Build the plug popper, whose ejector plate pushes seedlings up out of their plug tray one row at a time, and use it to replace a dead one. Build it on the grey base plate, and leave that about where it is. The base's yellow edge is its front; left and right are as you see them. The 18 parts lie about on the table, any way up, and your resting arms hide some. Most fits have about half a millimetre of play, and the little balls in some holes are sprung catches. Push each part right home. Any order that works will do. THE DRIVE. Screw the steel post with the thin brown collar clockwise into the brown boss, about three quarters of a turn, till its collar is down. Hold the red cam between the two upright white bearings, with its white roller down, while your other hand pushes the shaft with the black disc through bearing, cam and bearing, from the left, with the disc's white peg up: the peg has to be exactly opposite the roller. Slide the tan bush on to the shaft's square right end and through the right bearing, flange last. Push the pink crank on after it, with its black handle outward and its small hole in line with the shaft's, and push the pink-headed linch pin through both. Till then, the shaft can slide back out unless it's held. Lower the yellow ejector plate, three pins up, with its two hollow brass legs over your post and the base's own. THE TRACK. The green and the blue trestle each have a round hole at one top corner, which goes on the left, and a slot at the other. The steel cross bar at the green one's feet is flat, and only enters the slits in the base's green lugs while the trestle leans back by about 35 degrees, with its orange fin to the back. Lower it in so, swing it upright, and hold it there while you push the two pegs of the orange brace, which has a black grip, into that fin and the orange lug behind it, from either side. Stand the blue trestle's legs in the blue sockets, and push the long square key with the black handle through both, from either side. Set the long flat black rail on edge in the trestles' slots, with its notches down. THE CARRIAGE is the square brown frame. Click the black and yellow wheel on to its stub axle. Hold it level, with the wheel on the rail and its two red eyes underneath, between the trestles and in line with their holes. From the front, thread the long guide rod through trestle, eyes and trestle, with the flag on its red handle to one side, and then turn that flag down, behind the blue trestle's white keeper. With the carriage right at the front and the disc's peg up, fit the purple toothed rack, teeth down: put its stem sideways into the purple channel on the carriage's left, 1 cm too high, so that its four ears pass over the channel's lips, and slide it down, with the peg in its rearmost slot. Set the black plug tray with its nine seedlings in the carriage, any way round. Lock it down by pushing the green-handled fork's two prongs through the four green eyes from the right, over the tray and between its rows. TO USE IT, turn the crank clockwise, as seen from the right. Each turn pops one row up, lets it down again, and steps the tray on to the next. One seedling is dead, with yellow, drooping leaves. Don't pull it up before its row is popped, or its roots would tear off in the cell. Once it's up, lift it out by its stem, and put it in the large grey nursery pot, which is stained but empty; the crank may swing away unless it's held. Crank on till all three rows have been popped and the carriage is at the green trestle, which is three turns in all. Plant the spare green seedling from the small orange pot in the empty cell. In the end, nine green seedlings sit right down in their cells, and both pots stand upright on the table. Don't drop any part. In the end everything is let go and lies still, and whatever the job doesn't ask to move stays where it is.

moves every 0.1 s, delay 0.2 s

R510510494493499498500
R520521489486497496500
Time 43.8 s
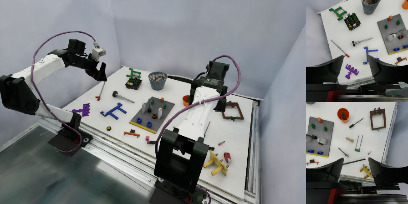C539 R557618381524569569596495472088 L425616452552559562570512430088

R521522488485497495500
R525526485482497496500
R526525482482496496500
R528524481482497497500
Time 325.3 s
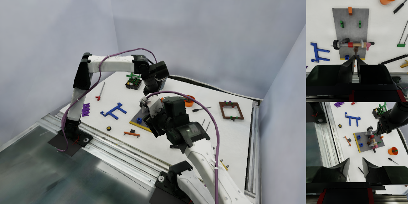C539 R498626366446545571568474568043 L501637419523587544589500454008

L505504506
L506502504
L506501503
L506501501
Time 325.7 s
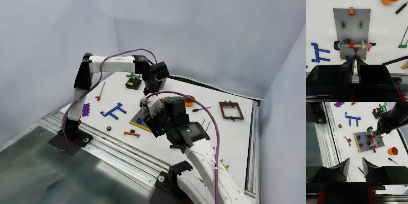C539 R498626366446545571568474568043 L501638420522587544589501454008

L506501501
L505501501
L505501501
L505501501
L505500501
L505500501
L505500501
L505500501
L505500501
L505500501
L505500500
L504500500
L504500500
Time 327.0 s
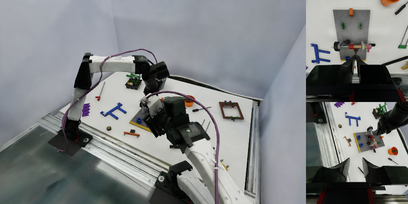C539 R498626366446545571568474568043 L501638420523587545589501454008

L503499500
L503499500
L502499500
L502499500
L502499500
L502499500
L502499500
L502499500
L502499500
L502499500
L502501500
L502502500
L502502500
L501501499
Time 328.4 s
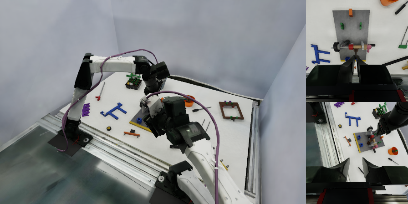C539 R498626366446545571568474568043 L502639421523586545588501453008

L500501499
hold
hold
hold
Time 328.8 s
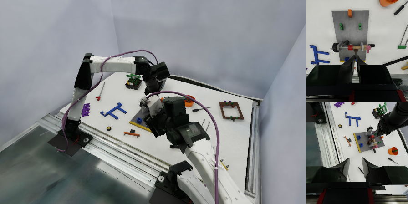C539 R498626366446545571568474568043 L502639421524586545588500453008

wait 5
L500501499
L501502500
L500504499
L499506499
L500506499
L501501500
hold
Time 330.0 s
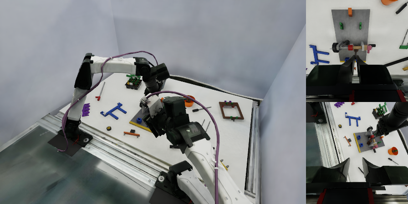C539 R498626366446545571568474568043 L502641421523587545588501453008

L501498500
hold
L501498500
L501498500
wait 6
L501500500
L502500500
L501502500
L500503500
L499503499
L499503499
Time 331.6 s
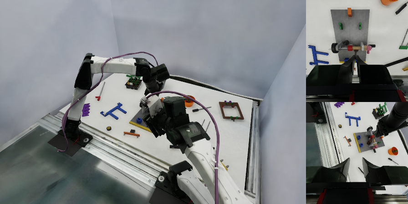C539 R498626366446545571568474568043 L502641421524586545588500453008

hold
hold
hold
L501502500
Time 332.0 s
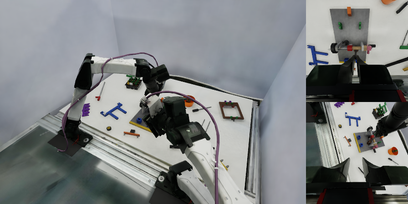C539 R498626366446545571568474568043 L502642420523587544588500453008

L503505500500500499493
L503507500
L503509500
L502510499
L500510499
L500507499
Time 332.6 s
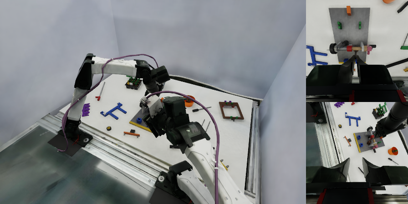C539 R498626366446545571568474568043 L502644420523587544588500453008

L500506499
L501506499
L501506499
L501506499
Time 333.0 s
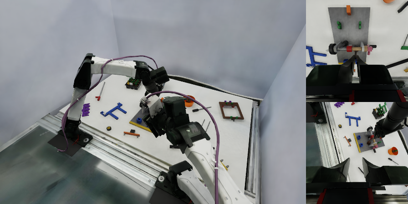C539 R498626366446545571568474568043 L502645420524586544588499453008

L501506499
L501506499
L501506499
L501506499
L501505499
L501506499
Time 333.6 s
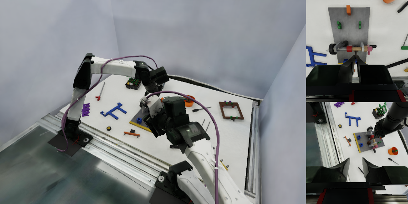C539 R498626366446545571568474568043 L502645420525586544588499453008

L501505499
L501505499
L501506499
L501505499
L501505499
L504505498500509501493
L507505497500517501493
L508505497500525501493
L508506496499529501493
L507505496499531501493
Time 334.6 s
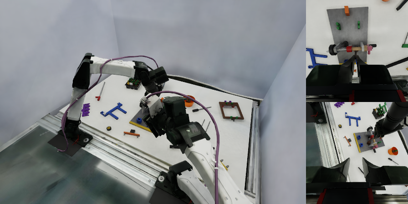C539 R498626366446545571568474568043 L502645420528586543584500446008

L507506496498532501493
L506506495498533501493
L505506495498534501493
L504506494497534501493
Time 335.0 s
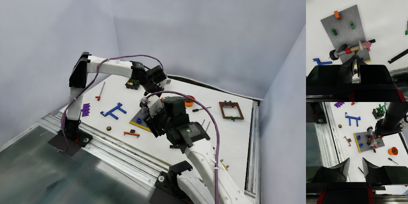C539 R498626366446545571568474568043 L503645419537586536567502426008

L503506494497534501493
L502507494498534501493
L501507494498534501493
L500507494498533501493
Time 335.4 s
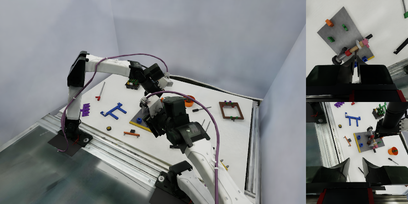C539 R498626366446545571568474568043 L503645419545586523543502410008

L499507493498533501493
L498507493498532501493
L497508493498532502493
L496508493498532502493
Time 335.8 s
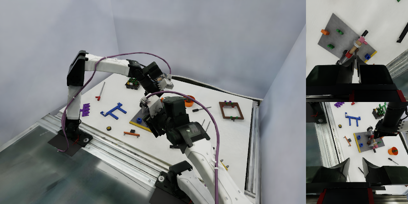C539 R498626366446545571568474568043 L503645418550586510516502401008

L496508493498533503493
L495508493498533503493
L495508493498533504493
L494508493497532504493
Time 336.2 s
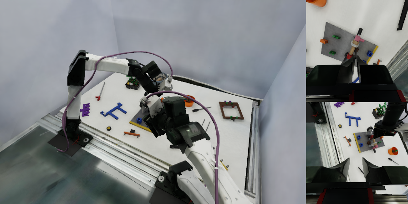C539 R498626366446545571568474568043 L502645417552586497489503401008

L493508493497532504493
L492508494497532504493
L491508494497532504493
L491507494497532505493
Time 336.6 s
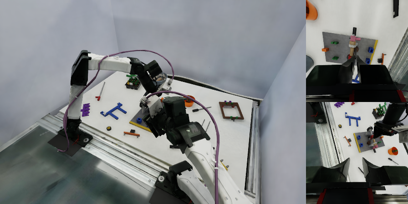C539 R498626366446545571568474568043 L502645416548586484463503407008

L490507494497532505493
L489507494497532505493
L488507494497532504493
L488506494497531504493
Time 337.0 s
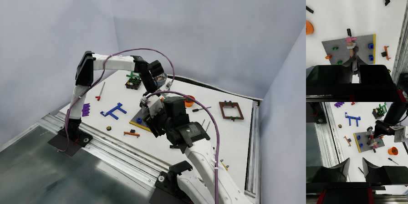C539 R498626366446545571568474568043 L502646416541587472439503421008

L487506494497531504493
L490505496497528504493
L492505497496525504493
L496502499497518503493
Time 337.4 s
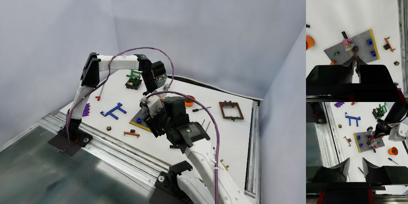C539 R498626366446545571568474568043 L501646415532587462420503440008

L499499501497513501493
L499499501497508501493
L499499501497505500493
L499499501497503500493
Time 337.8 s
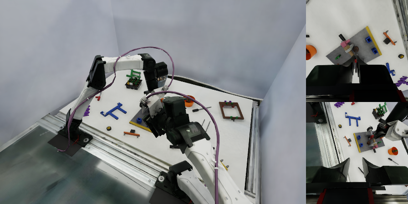C539 R498626366446545571568474568043 L501646415524587458412501453007

L499499501498502500493
L499499501498502500493
hold
hold
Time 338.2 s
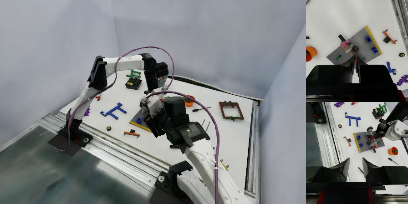C539 R498626366446545571568474568043 L501646415522587457411501455007

hold
hold
hold
hold
hold
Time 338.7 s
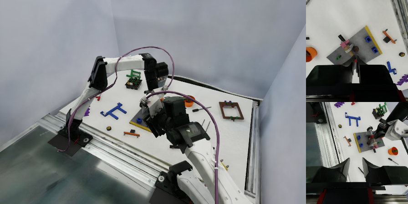C539 R498626366446545571568474568043 L501646416522587456410501456007

hold
hold
hold
L499499500499499500526
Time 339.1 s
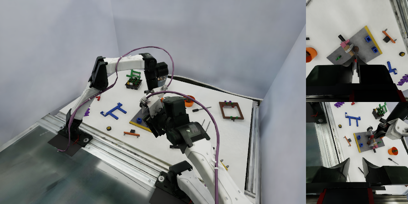C539 R498626366446545571568474568043 L501646416522587455410501457008

L499499500499499500526
L499499500499499500523
L500499497
L500500494
L500499494
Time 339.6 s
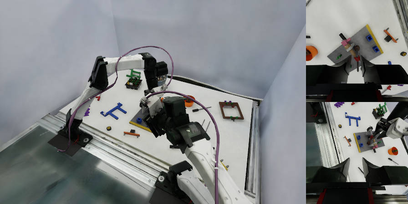C539 R498626366446545571568474568043 L501646417523587456410502456032

L500500494
L500500494
L500500494
L500499494
L500499494
L500499494
L500499494
L500499494
L500499494
L500499494
L499499496
L499499496
L499499496
L499499496
L499499496
L499499496
L499499496
L499499496
L499499496
L499499496
R506505494492503498500 L500496489499499502500
R512510488485505496500 L502492482499497504500
R517509487479505490500 L506487480501495503500
R520503488477503485500 L510482483504493502500
R518498493481498481500 L510472493506488498500
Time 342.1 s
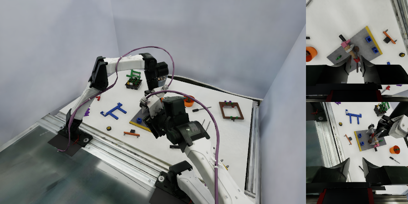C539 R499628364447550569568477569044 L502645415523587455410501455032

R515498496485493480500 L508463503507485495500
R512499495490491483500 L505465509507485494500
R510497498492488483500 L499456518506482491500
R508494502494486482500 L495448526505478488500
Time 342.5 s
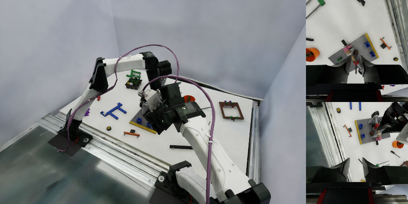C539 R502627364456569558565480574044 L504641410525588458414500449032

R506492507494483481500 L490444532503475487500
R504494510494481480500 L486445537501473487500
R503497511494478480492 L485450540499472487500
R502497510494477481492 L484454538497473487500
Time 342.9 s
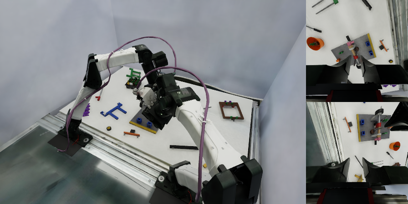C539 R503625367461578548552476582044 L503630413537586465424506435032

R503496505496482486494 L490465526498481489500
R501495506497482487500 L489464525498482488500
R500497507496480487500 L487463525498482487500
R499498505496483489500 L488469521498485489500
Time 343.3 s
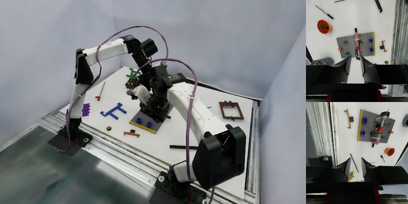C539 R503625373467587537533474591036 L498620424551582474443509419032

R498500508495482489500 L484463526499482487500
R498501508495480488500 L483460526499481485500
R498498507496483490500 L485467520499485487500
R497501510496481489500 L481463524500483486500
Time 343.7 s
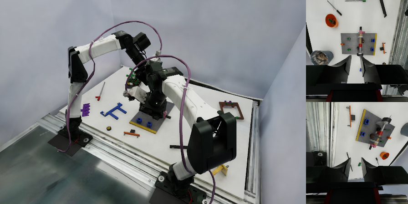C539 R501626377470591530516474595036 L493615430559578480457510410032

R497503509495480489500 L480462525500482485500
R497501507495482490500 L483469520500485487500
R496503510495481490500 L478467522501483486500
R496505511494479490500 L476465522502482484500
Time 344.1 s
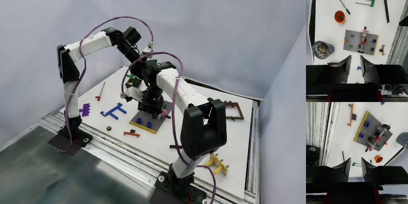C539 R499626382474594523498475597036 L487608436568573488473509404032

R497503508495482491500 L479470519502485486500
R495507511494480491500 L474467521504483485500
R495509511493479491500 L473466521506483484500
R496506509494481492500 L476473518505485486500
